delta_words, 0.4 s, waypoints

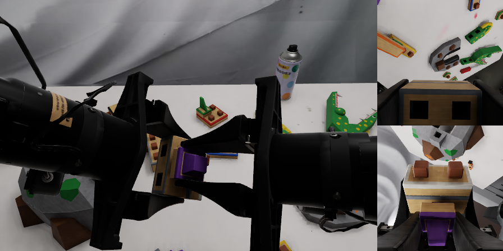R -3 199 156, -88 34 34, -15 48 -86, 31. L -29 231 178, 59 75 31, 15 -47 87, 63. Camera 471, -3 68 73, 100 5 0

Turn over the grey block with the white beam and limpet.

R right 1 up 6 near 1 ccw 1 tipleft 1 close 12 L left 3 down 4 away 2 tipleft 1 close 12
